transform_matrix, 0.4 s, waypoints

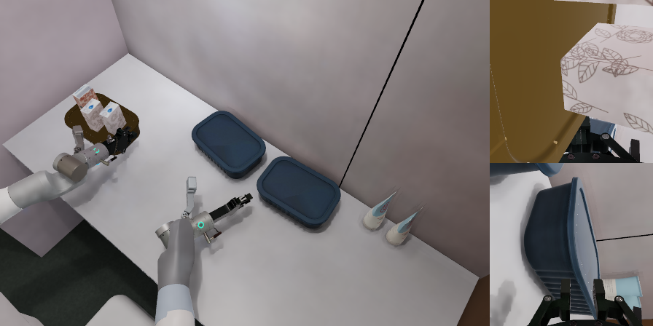R 673 -181 78, 94 -31 -15, 7 -24 97, 21. L 645 279 64, 91 7 -42, 42 4 91, 0. Camera 247 -481 1120, 43 31 -85, 59 -81 0
right matrix: 0.339 0.072 0.938 0.673 0.919 -0.238 -0.314 -0.181 0.201 0.969 -0.147 0.078; gripper: 0.021
left matrix: -0.076 0.416 0.906 0.645 0.997 0.039 0.066 0.279 -0.008 0.908 -0.418 0.064; gripper: 0.000

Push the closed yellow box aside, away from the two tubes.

right matrix: 0.394 0.068 0.917 0.684 0.919 -0.024 -0.393 -0.180 -0.005 0.997 -0.072 0.065; gripper: 0.020
left matrix: -0.087 0.419 0.904 0.642 0.996 0.040 0.077 0.332 -0.004 0.907 -0.420 0.061
